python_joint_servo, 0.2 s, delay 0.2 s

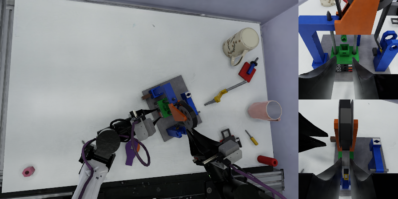R joints 59 64 35 14 35 8, 257 -56 194, 90 39 -21, 40 -92 1, 12. L joints -24 97 29 68 43 -1, 316 38 137, 39 -92 2, -92 -39 -1, 26. Camera 297 199 700, 12 -23 -97, -2 -97 23
right.servo_j([1.032, 1.109, 0.612, 0.238, 0.607, 0.144])
right.gripper.move(0.012)
left.servo_j([-0.422, 1.685, 0.509, 1.192, 0.743, -0.011])
left.gripper.move(0.026)

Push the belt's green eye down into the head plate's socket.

right.gripper.move(0.000)
left.servo_j([-0.462, 1.730, 0.566, 1.182, 0.702, -0.010])
